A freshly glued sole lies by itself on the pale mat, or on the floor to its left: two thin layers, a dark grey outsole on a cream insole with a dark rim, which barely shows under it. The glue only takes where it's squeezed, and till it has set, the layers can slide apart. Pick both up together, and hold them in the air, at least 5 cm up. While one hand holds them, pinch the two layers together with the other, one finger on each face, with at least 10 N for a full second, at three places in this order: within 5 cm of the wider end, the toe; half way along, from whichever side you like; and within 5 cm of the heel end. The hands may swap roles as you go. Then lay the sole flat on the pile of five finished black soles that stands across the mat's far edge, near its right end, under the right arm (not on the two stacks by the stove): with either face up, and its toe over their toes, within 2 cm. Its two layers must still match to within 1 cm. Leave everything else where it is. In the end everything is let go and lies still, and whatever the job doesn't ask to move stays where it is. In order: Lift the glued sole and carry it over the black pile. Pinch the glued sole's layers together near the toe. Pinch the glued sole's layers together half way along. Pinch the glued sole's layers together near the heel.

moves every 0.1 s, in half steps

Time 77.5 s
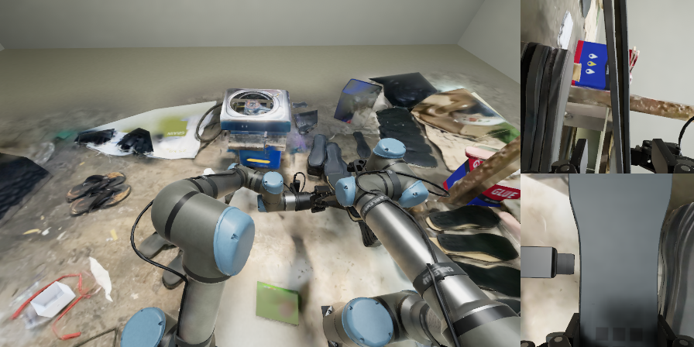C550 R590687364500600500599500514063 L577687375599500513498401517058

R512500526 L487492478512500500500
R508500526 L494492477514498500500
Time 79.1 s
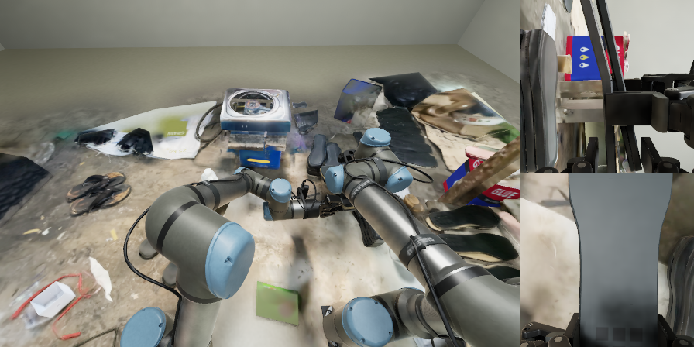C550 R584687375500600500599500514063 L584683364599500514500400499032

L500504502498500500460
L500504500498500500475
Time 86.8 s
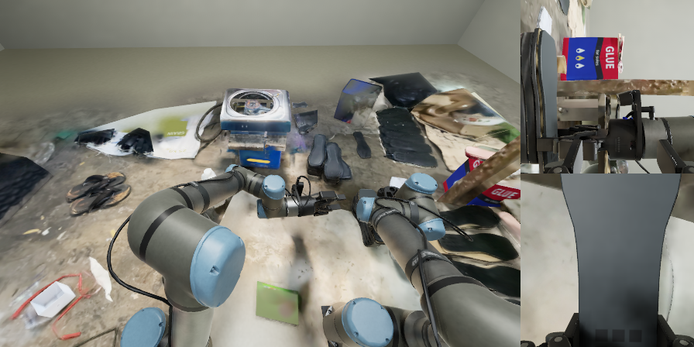C550 R620711350500600500600500495065 L578677364599500514500400500066

R500496500500500500525
R500492500500500500520
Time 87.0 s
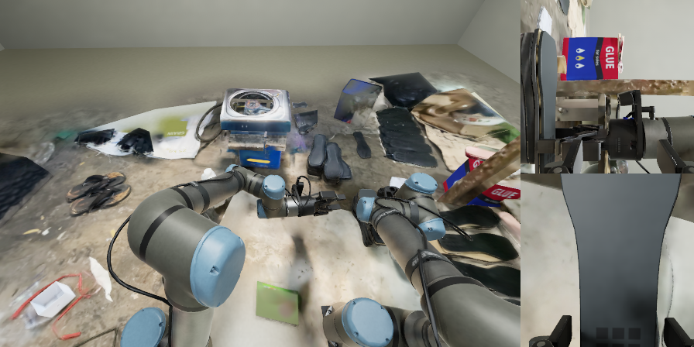C550 R620710351500600500600500495084 L578677364599500514500400500066

R500480500500500500507
R500472500
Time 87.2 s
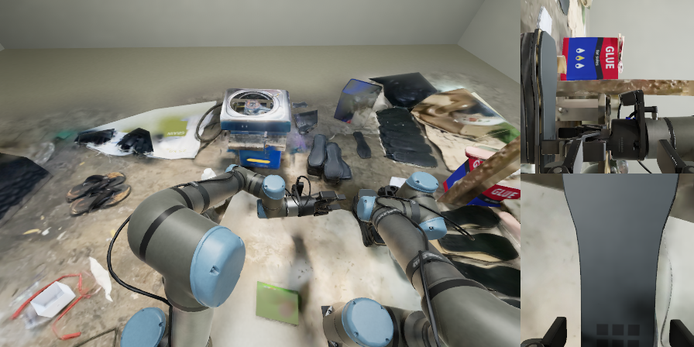C550 R620708351500600500600500495088 L578677364599500514500400500066

R500466500
R500468500
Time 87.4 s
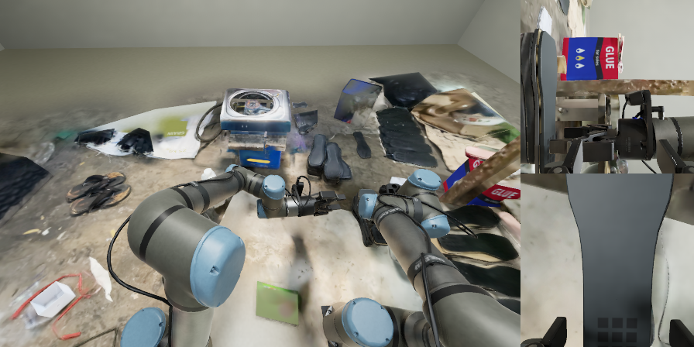C550 R620705351500600500600500495088 L578677364599500514500400500066

R500466500
R500466500
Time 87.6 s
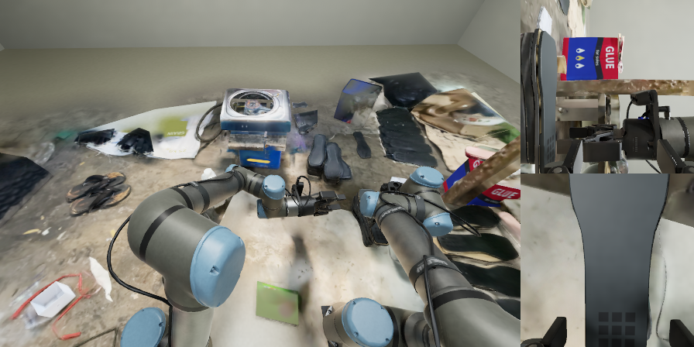C550 R620702351500600500600500495088 L578677364599500514500400500066

R500466500
R500470500
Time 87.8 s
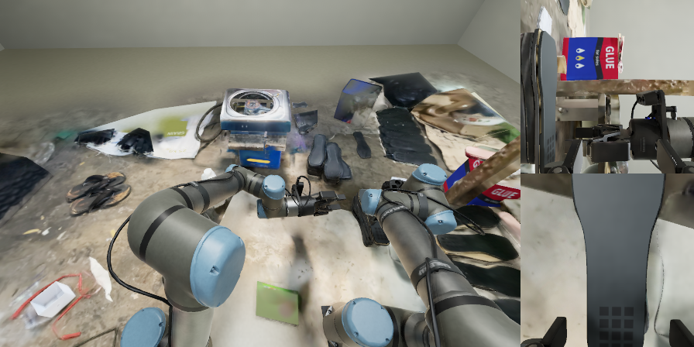C550 R620699351500600500600500495088 L578677364599500514500400500066

R500482500
R500492498
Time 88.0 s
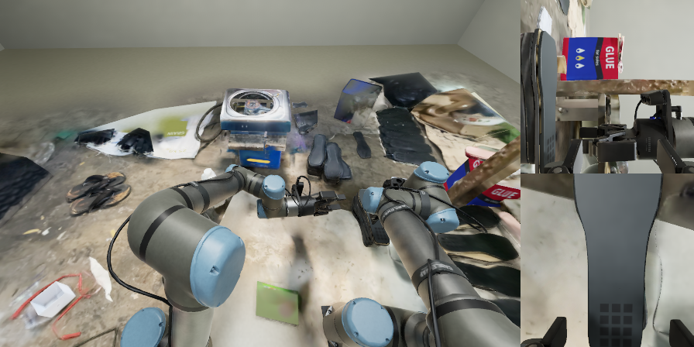C550 R620698351500600500600500495088 L578677364599500514500400500066

hold
hold
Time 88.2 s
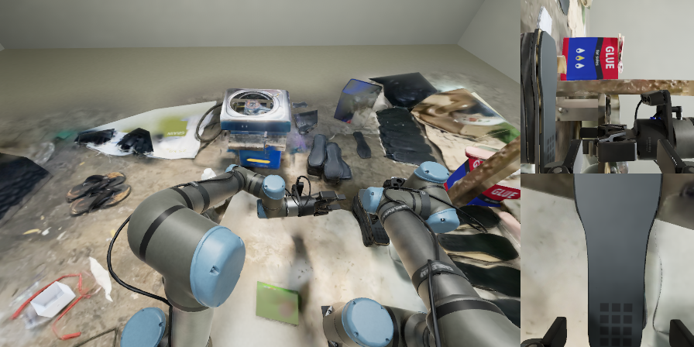C550 R620698351500600500600500495088 L578677364599500514500400500066

hold
hold
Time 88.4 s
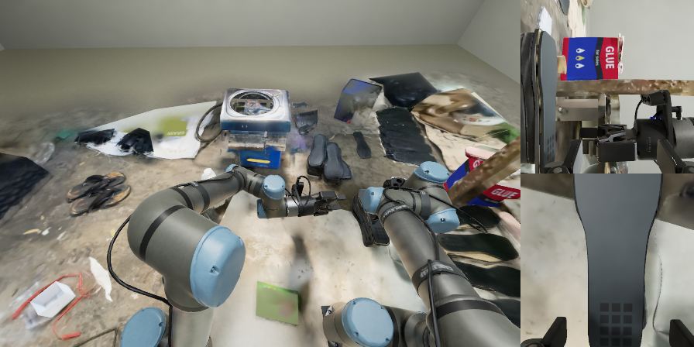C550 R620698351500600500600500495088 L578677364599500514500400500066

hold
hold
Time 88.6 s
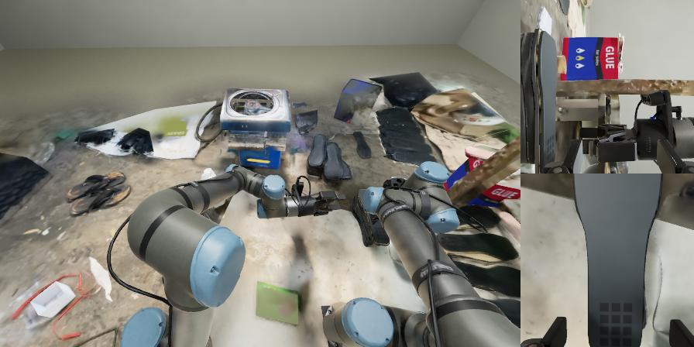C550 R620698351500600500600500495088 L578677364599500514500400500066

hold
hold
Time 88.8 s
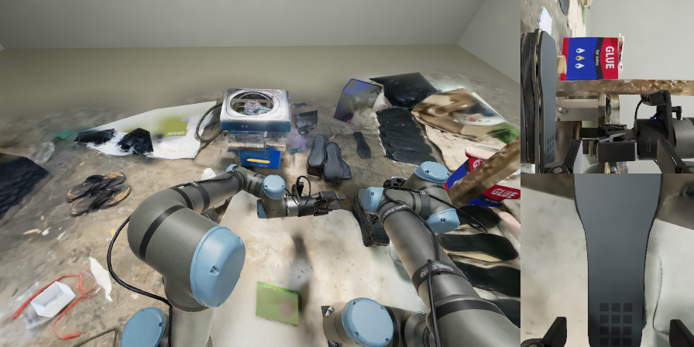C550 R620698351500600500600500495088 L578677364599500514500400500066

hold
hold
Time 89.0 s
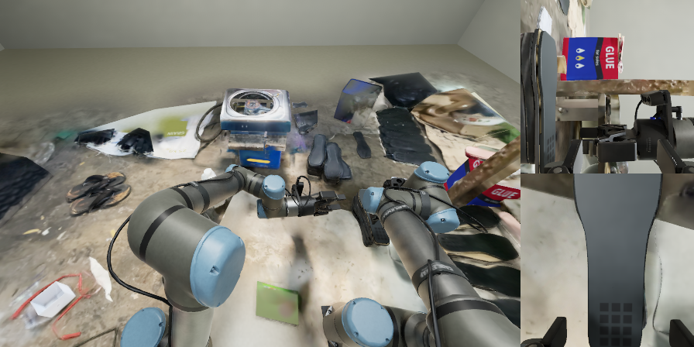C550 R620698351500600500600500495088 L578677364599500514500400500066

hold
hold
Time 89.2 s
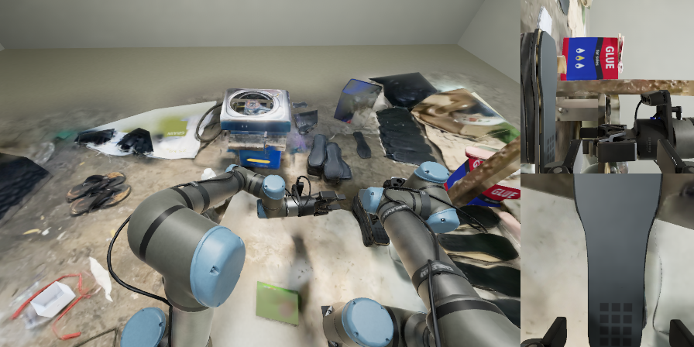C550 R620698350500600500600500495088 L578677364599500514500400500066

done
